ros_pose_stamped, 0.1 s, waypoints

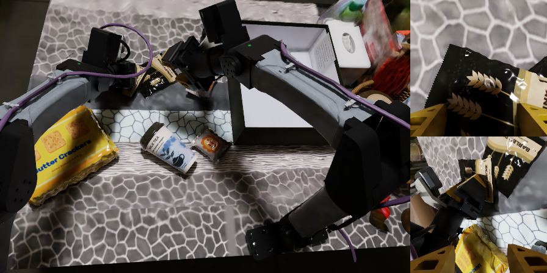R 416 -117 168, 45 53 -72, -47 -54 -70, 39. L 528 12 28, 58 -22 -78, -30 -95 4, 55. Camera 37 -17 730, 33 -21 -92, -25 -96 13
right_pose: {position: {x: 0.4155, y: -0.1172, z: 0.1677}, orientation: {x: -0.868, y: 0.325, z: -0.129, w: 0.352}}
right_gripper: {position: 0.0388}
left_pose: {position: {x: 0.5283, y: 0.0120, z: 0.0283}, orientation: {x: 0.934, y: -0.135, z: 0.323, w: 0.070}}
left_gripper: {position: 0.0553}

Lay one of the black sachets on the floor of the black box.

right_pose: {position: {x: 0.4155, y: -0.1172, z: 0.1696}, orientation: {x: -0.868, y: 0.322, z: -0.130, w: 0.354}}
right_gripper: {position: 0.0381}
left_pose: {position: {x: 0.5162, y: 0.0893, z: 0.0002}, orientation: {x: 0.951, y: -0.161, z: 0.259, w: 0.046}}
left_gripper: {position: 0.0547}
